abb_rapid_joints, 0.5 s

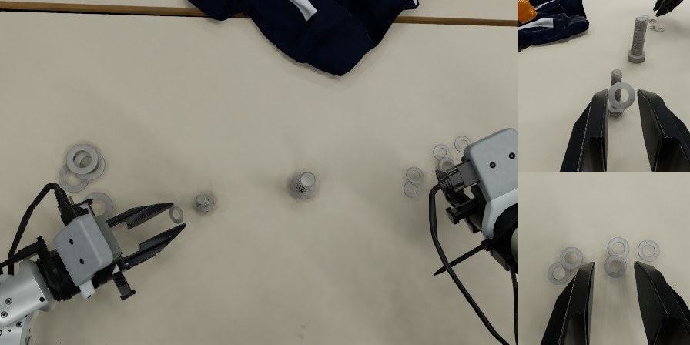R joints -28 -52 4 -11 46 63 13, 323 -210 29, 61 27 -75, 40 -92 0, 26. L joints -13 36 5 -9 -21 12 -60, 276 105 65, 45 -85 -27, -88 -47 1, 18. Camera 241 10 683, 13 0 -99, -3 -100 0
T_ROB_R: MoveAbsJ [-27.6,-51.7,3.5,-10.6,46.0,63.4,13.2], vmax, fine, tool0;
T_ROB_R: g_MoveTo 25.8;
T_ROB_L: MoveAbsJ [-12.7,36.4,4.7,-9.1,-21.4,11.8,-60.2], vmax, fine, tool0;
T_ROB_L: g_MoveTo 18.2;

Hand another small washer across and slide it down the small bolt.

T_ROB_R: MoveAbsJ [-27.6,-51.6,3.7,-10.3,45.6,63.1,12.9], vmax, fine, tool0;
T_ROB_R: g_MoveTo 25.3;
T_ROB_L: MoveAbsJ [-14.1,35.9,3.5,-9.0,-20.7,12.9,-59.0], vmax, fine, tool0;
T_ROB_L: g_MoveTo 0.0;
